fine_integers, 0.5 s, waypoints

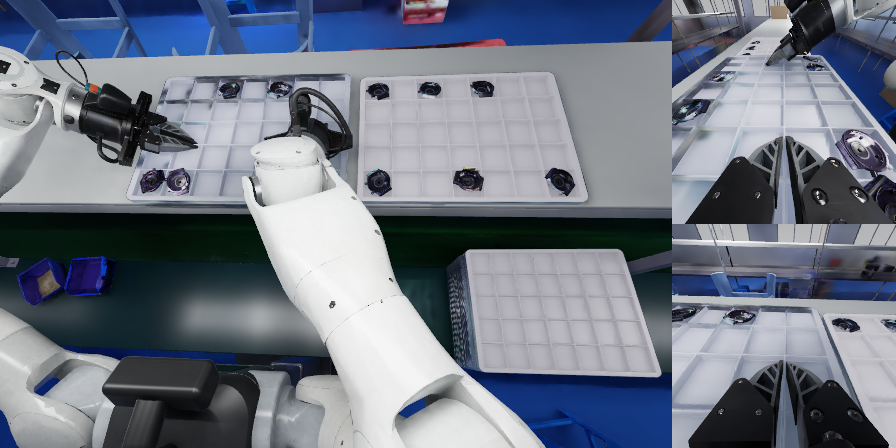R 493 -150 510, 82 1 -58, 2 -100 0, 3. L 460 95 512, 0 -82 -57, -100 0 0, 3. Camera 121 -234 973, 36 7 -93, 4 -100 -6
49327,-14955,50984,-27856,-267,-14436,319,45989,9525,51244,16385,-16493,8576,286

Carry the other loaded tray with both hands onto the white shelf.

49883,-14936,49945,-27858,-274,-14430,0,46662,9552,50042,16398,-16484,8536,0
